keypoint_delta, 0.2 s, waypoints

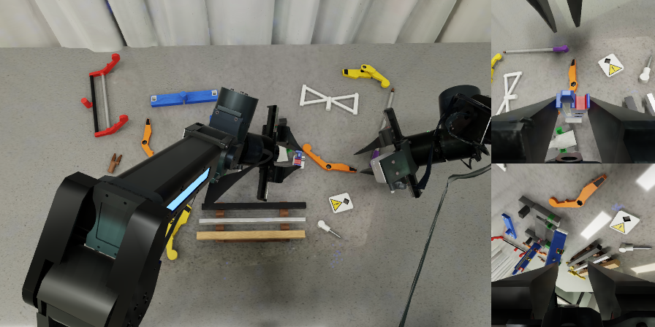R 233 625 258, -69 72 9, 37 45 -81, 35. L 102 610 258, 78 62 12, -14 35 -93, 27. Camera 761, 0 93 38, 100 0 0

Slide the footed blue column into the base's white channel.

R500500500499498504502502497 L500493510491504525479529476
